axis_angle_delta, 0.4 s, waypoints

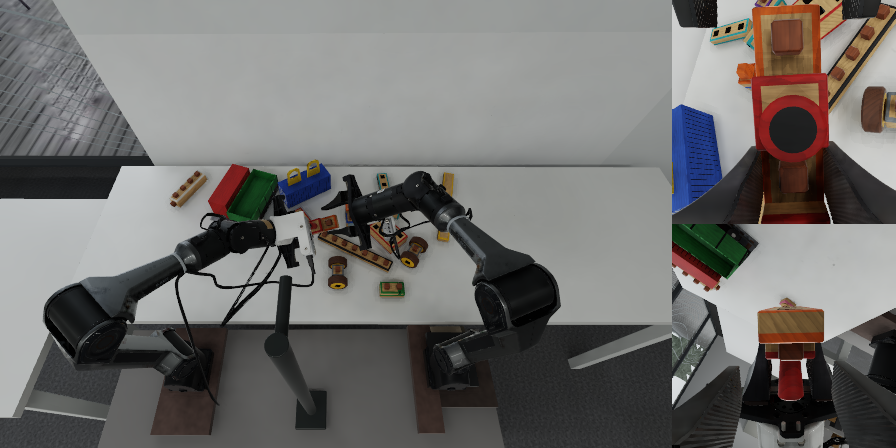R 265 -31 226, 11 79 -61, -86 -23 -45, 51. L 272 35 173, 48 -56 -67, -87 -23 -43, 31. Camera -175 -37 889, 54 0 -84, 0 -100 0

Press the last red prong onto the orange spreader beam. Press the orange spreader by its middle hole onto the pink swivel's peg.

right position: -0.3 -0.4 0.2; rotation: -0.05 0.81 0.59 0.6; gripper: 5.2
left position: -0.6 11.8 -3.7; rotation: 0.03 0.54 0.84 28.3; gripper: 0.0
